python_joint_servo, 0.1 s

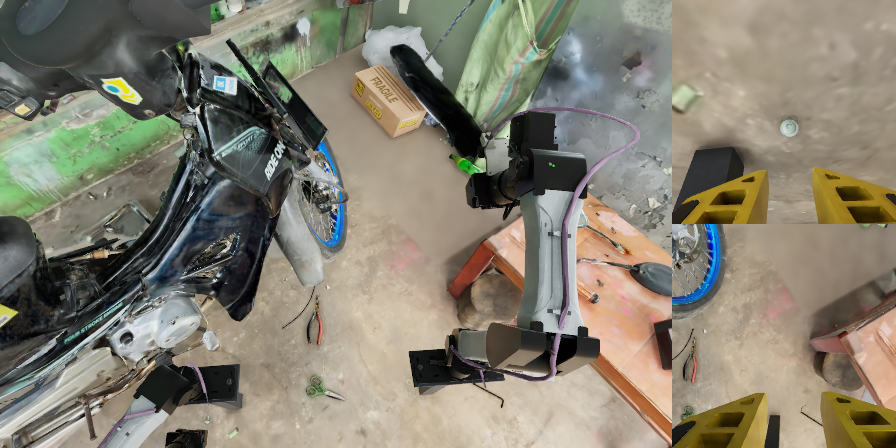R joints -11 76 97 -83 -4 -11, 275 -352 304, 48 -2 -88, 1 -100 3, 27. L joints 148 171 46 17 9 -25, -89 397 -306, 32 -2 -95, 10 100 1, 23. Camera -139 -36 908, 52 -2 -85, -7 -100 -2
right.servo_j([-0.194, 1.329, 1.700, -1.444, -0.077, -0.198])
right.gripper.move(0.027)
left.servo_j([2.578, 2.977, 0.806, 0.305, 0.151, -0.442])
left.gripper.move(0.023)

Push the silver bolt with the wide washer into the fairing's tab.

right.gripper.move(0.028)
left.servo_j([2.565, 3.004, 0.813, 0.303, 0.164, -0.462])
left.gripper.move(0.022)
